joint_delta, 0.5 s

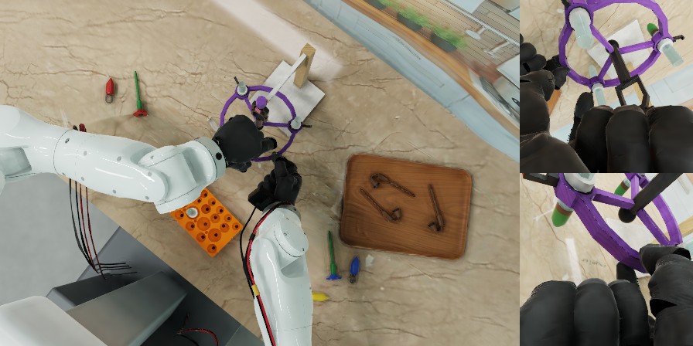R joints -63 -54 37 -94 96 23 -43, 509 -57 104, 71 71 -2, -3 6 100, 12, tips -22 -120 185, -6 -144 193, -24 -119 109, -11 -114 98, 0 -120 88. L joints 41 -64 -24 -106 62 33 -59, 472 -19 195, -4 -15 -99, 100 1 -4, 31, tips -44 132 201, -34 165 195, -32 128 106, -16 126 95, -5 130 83. Camera 352 -123 1292, 9 6 -99, 61 -79 0

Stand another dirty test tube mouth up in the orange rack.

R500500500500500500500488t500500500i500499500 L571566450457466476572503t500500500i500500500
